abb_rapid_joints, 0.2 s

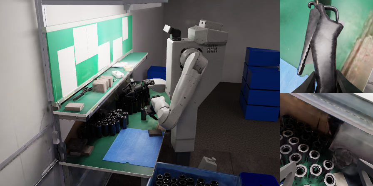R joints 29 -14 2 134 6 -35 0, 445 -239 290, 94 1 -34, 11 -95 29, 89. L joints 38 36 -95 -122 48 47 -16, 240 -120 135, 11 -58 -81, -98 -17 0, 30. Camera 557 1793 1029, -11 -93 -34, -99 11 0
T_ROB_R: MoveAbsJ [29.0,-14.5,1.5,134.2,5.7,-35.4,0.1], vmax, fine, tool0;
T_ROB_R: g_MoveTo 89.3;
T_ROB_L: MoveAbsJ [38.4,36.4,-94.7,-122.1,48.2,47.2,-16.5], vmax, fine, tool0;
T_ROB_L: g_MoveTo 29.9;

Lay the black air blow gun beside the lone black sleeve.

T_ROB_L: MoveAbsJ [40.8,31.5,-97.4,-119.4,46.7,48.4,-12.4], vmax, fine, tool0;
T_ROB_L: g_MoveTo 19.3;
